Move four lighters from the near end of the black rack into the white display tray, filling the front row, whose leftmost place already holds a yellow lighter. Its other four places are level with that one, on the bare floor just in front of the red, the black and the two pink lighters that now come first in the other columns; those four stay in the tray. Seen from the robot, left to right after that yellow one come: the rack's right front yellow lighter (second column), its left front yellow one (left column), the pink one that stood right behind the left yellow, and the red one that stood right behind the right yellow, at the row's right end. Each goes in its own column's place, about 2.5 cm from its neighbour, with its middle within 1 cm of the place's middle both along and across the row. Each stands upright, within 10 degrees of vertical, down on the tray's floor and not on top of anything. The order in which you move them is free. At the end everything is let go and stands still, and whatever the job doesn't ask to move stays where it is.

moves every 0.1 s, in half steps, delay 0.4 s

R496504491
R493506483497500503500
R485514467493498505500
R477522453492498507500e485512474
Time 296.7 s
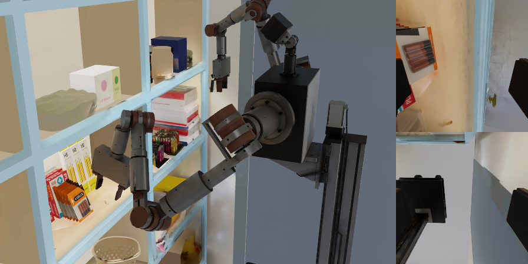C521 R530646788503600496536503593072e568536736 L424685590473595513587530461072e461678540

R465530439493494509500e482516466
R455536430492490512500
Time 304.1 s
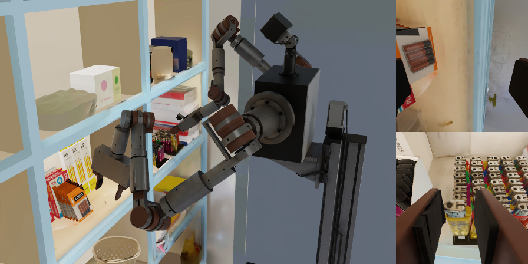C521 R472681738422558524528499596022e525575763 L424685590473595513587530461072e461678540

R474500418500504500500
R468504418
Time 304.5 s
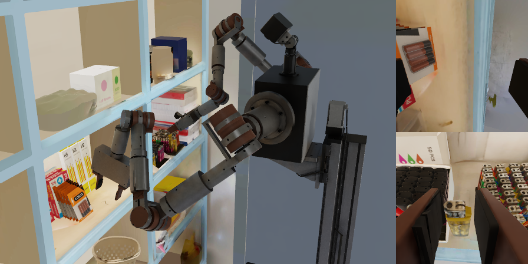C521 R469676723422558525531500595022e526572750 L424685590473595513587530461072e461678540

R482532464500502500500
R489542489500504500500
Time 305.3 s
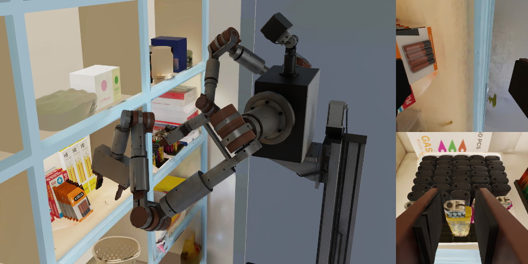C521 R461684704424558529536500593022e521585735 L424685590473595513587530461072e461678540

R496510501
R494518502501500497500
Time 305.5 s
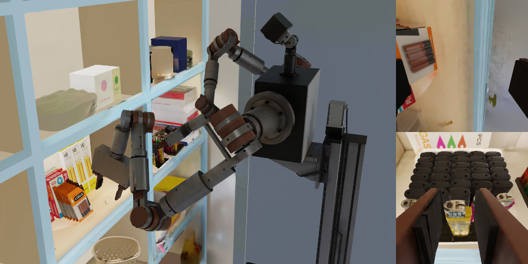C521 R461685704424558529536500593022e520587736 L424685590473595513587530461072e461678540

R495520504
R493520505
R491514504e491524510
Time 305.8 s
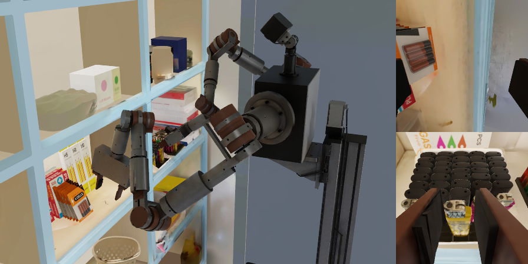C521 R461685704424558529536500593022e520587736 L424685590473595513587530461072e461678540

R491508504e493520514
R495504504
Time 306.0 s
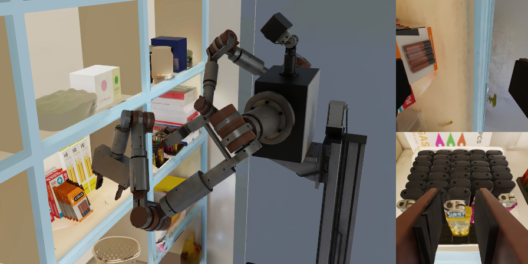C521 R460687704424558529536499593022e520588736 L424685590473595513587530461072e461678540

R496502501
R498500501500500500514
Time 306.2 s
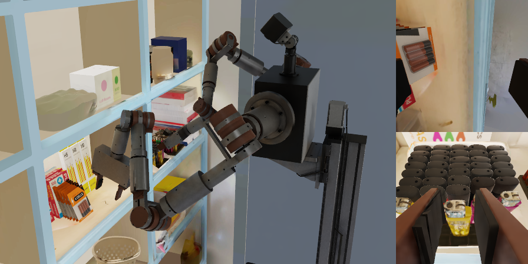C521 R459689704424559529536499593022e519590736 L424685590473595513587530461072e461678540

R500500500500502500507
hold
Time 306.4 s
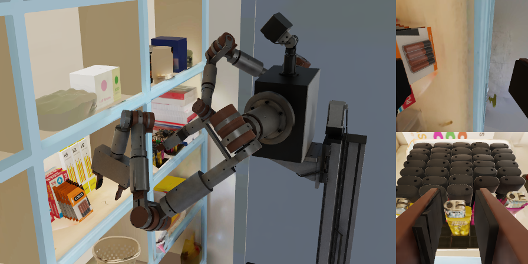C521 R458690705425559529535499594022e518592737 L424685590473595513587530461072e461678540

hold
hold
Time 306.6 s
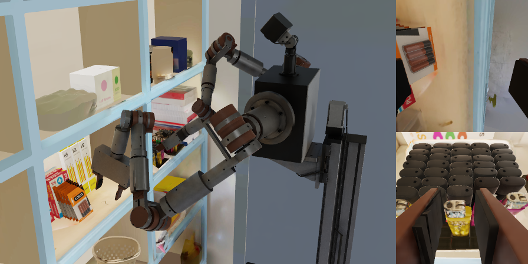C521 R458690705425559529536499593026e518592737 L424685590473595513587530461072e461678540

hold
hold
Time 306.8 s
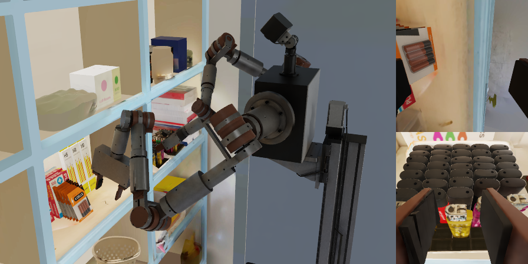C521 R458690705424559529536500593030e518592737 L424685590473595513587530461072e461678540

hold
hold
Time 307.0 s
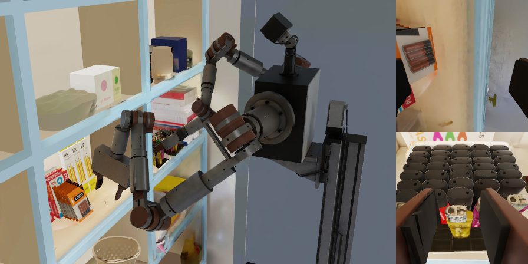C521 R458690705425559529536500593029e518592737 L424685590473595513587530461072e461678540

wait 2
R504498499
R507498497
R511496496
R515492494
R519482494
R522476496500498500500
